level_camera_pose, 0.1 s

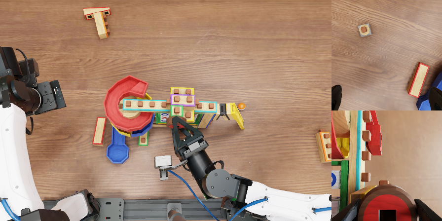R 37 680 183, -47 0 88, 1 -100 0, 51. L -306 689 243, -8 95 29, 95 -1 31, 83. Camera 910, 2 95 31, 100 -2 0
R509670296453500588501400500051 L424672311492595529595499531083

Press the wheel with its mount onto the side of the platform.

R510674295453503588497400502009
